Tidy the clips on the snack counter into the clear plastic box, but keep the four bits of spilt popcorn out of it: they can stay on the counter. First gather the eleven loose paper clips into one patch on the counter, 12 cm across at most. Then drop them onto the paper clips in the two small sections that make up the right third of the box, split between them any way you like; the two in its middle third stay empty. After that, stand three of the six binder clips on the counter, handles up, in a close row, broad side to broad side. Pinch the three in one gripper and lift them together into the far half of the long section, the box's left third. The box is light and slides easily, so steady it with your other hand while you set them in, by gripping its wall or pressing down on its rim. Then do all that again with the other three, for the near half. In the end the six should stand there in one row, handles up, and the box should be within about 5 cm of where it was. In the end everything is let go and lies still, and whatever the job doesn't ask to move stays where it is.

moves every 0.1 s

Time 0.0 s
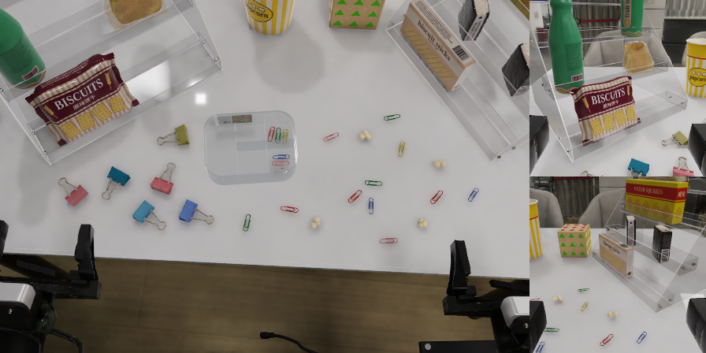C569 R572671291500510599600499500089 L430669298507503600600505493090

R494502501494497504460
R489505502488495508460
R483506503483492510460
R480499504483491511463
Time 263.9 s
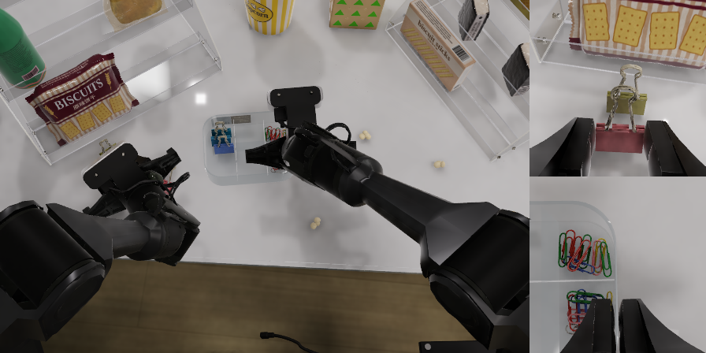C569 R512706338498591542600499508002 L440708333449553567579498562030

L497479511508501509500
L497479511508501509500
L495486511507501509500
L494493510506501507500
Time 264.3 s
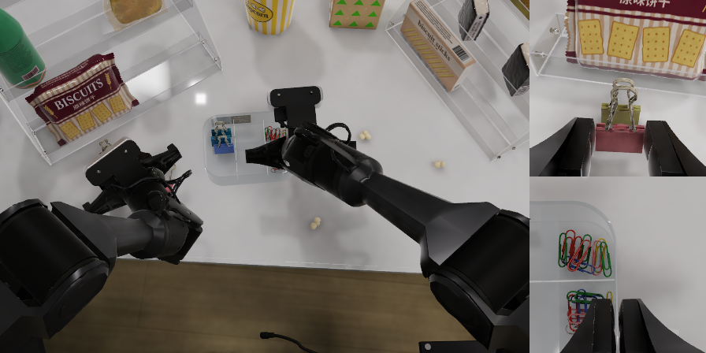C569 R512706338498591542600499508002 L440706335447549570579500561030

L493499508505500505500
L492501507504499503500
L492498506504498503500
L492498506504498502500
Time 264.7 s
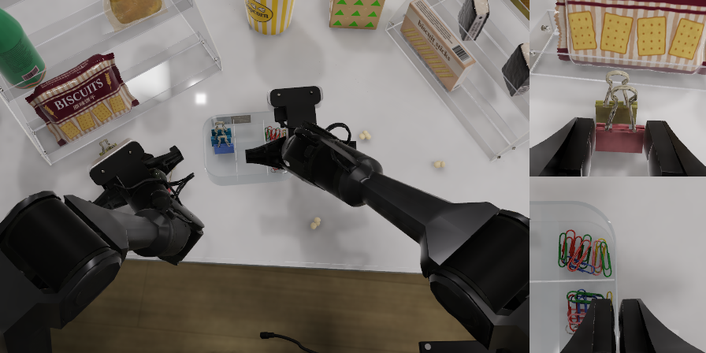C569 R512706338498591542600499508002 L440709336447547571581501559030

L492498506504498502500
L492499506504498502500
L492499506504498502500
L493498504504498501500
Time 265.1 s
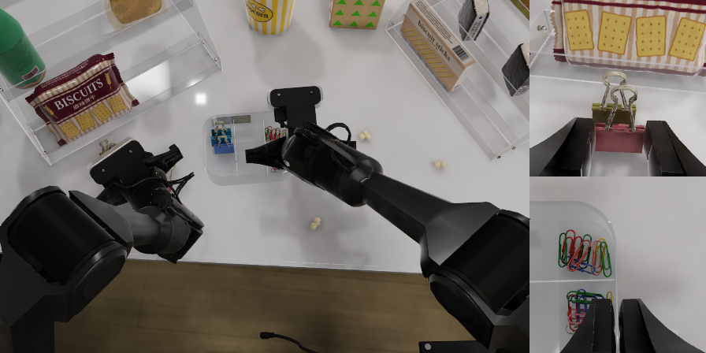C569 R512706338498591542600499508002 L439710338447546571581500559030

L493498502503498501500
L493498501502498501500
L493497501502498502500
L493497501502498502500
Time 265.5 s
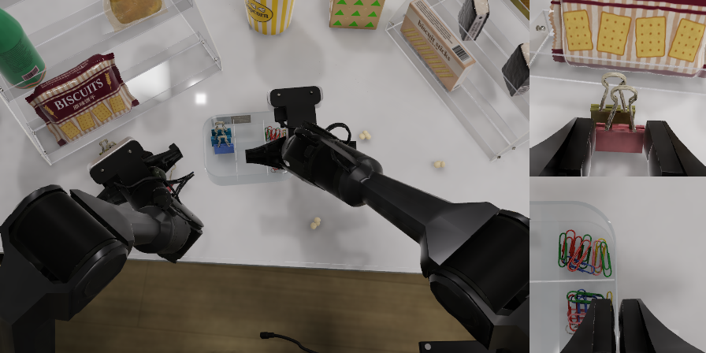C569 R512706338498591542600499508002 L439710338447546572580500559030

L493497501502498501500
L494497500
L496498500
L497498500
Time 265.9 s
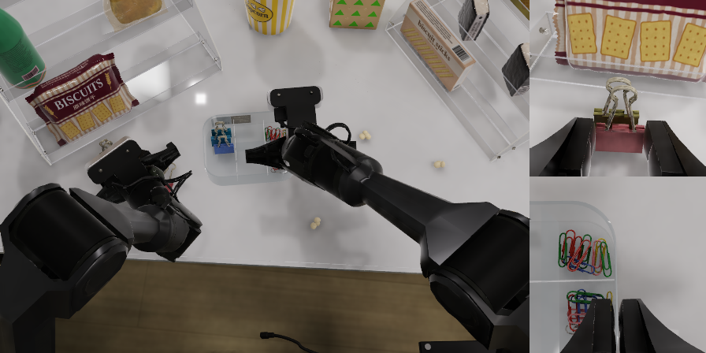C569 R512706338498591542600499508002 L438710338446545571580499560030

L498498499
L499498500
L499498500
L499498500
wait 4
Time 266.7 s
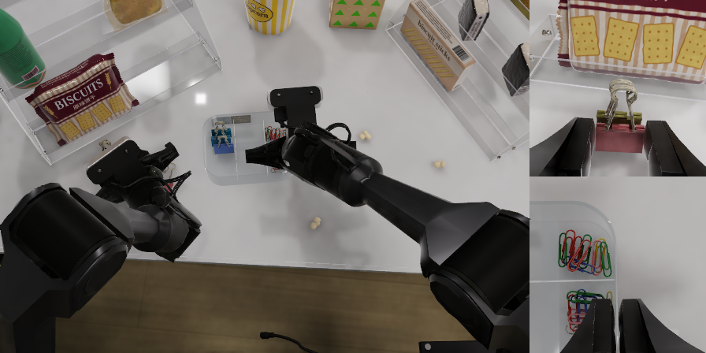C569 R512706338498591542600499508002 L437710338446544571579500561030

L500499500500500500514
L500499500500500500512
L500499500500500500507
hold
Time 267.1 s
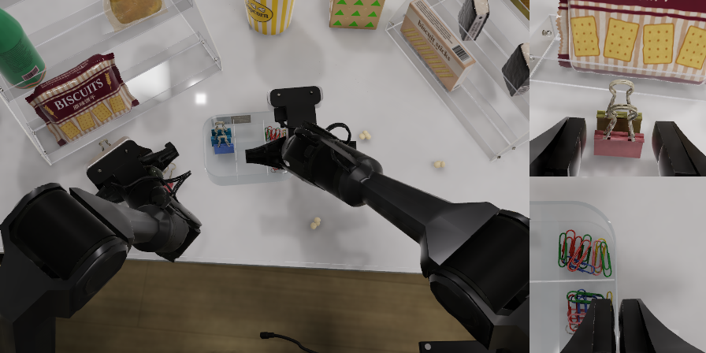C569 R512706338498591542600499508002 L437710338446544571579500561041

hold
hold
L504492496502502499500
L508484491503504498500
L509483491501509492500
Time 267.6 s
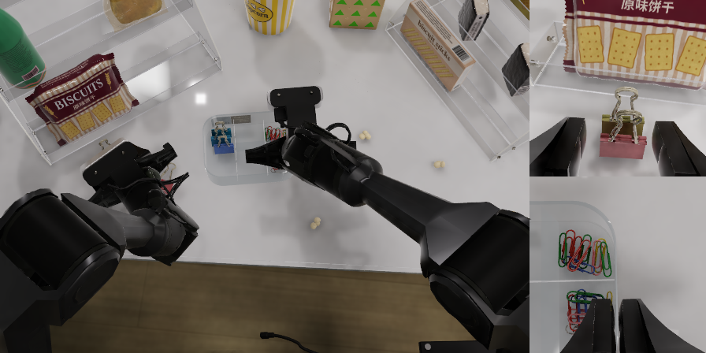C569 R512706338498591542600499508002 L437706337447544573580497559041

L510487493499513486500
L511494495496515481500
L511498496494516479500
L513499495492516479500
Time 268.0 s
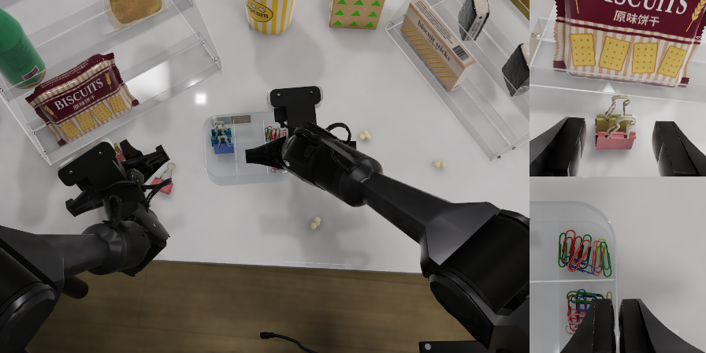C569 R512706338498591542600499508002 L438702335464552578586485549041

L515499494491517479500
L517500493490519480500
L519500492489520481500
L522501490487521484500
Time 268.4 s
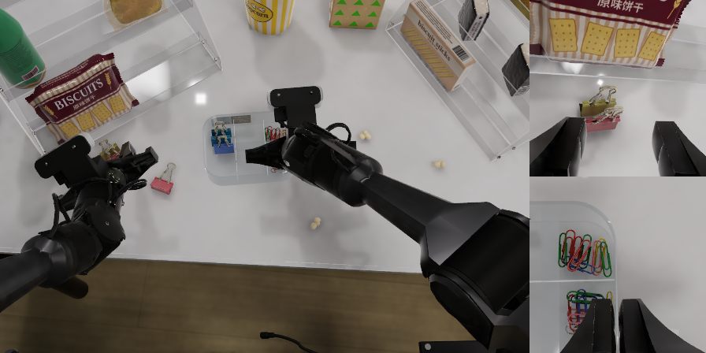C569 R512706338498591542600499508002 L440700333489563577588470537041

L524502489485522486500
L524504489482522490500
L523503490481522492500
L522502491480522496500
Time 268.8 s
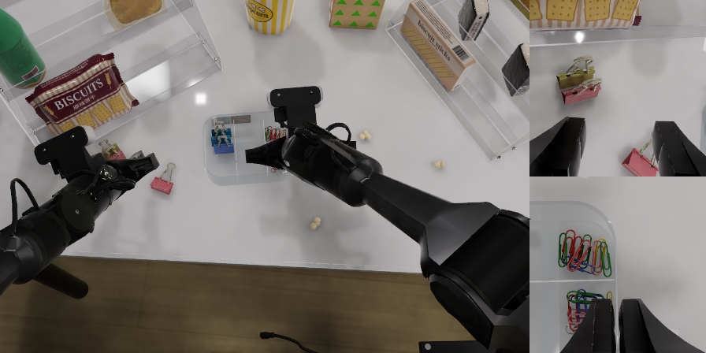C569 R512706338498591542600499508002 L445700330512574566591465523041

L521502491480522498500
L520503490479521500500
L518506489478520502500
L517507488477519503500
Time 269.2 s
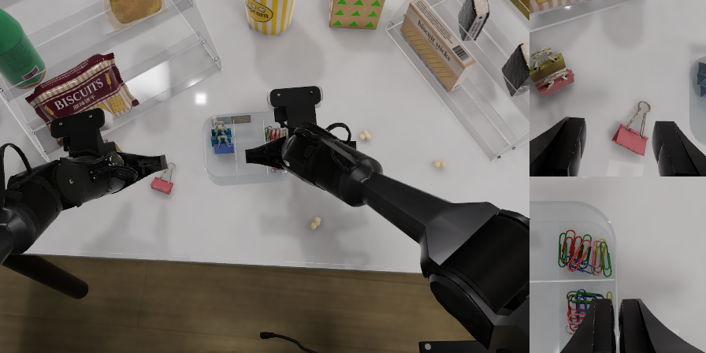C569 R512706338498591542600499508002 L450699329523584549595471505041

L515507488477518504500
L514507488477517506500
L514507487477517507500
L514507486477517509500
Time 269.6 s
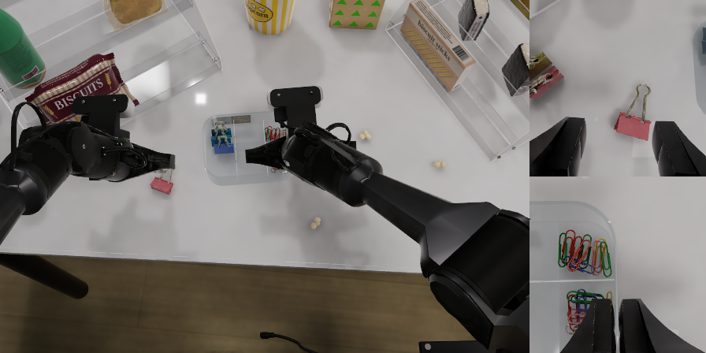C569 R512706338498591542600499508002 L452700329521594528598481489041

L514507484477517510500
L513506483477516511500
L512505482477515513500
L510504482478514514500
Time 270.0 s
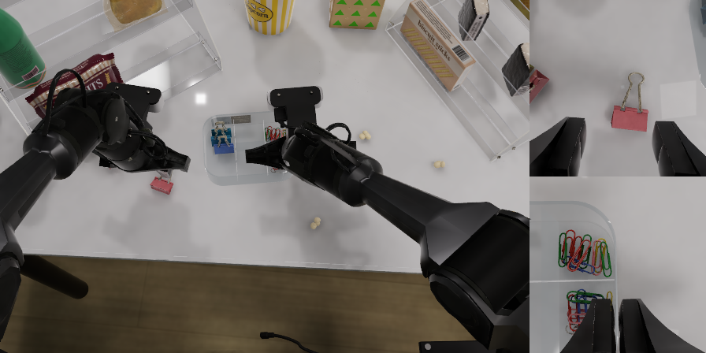C569 R512706338498591542600499508002 L456701329511599511596493473041

L508503481478514516500
L505502481482509512500
L502500480486504507500
L500499480488500503500
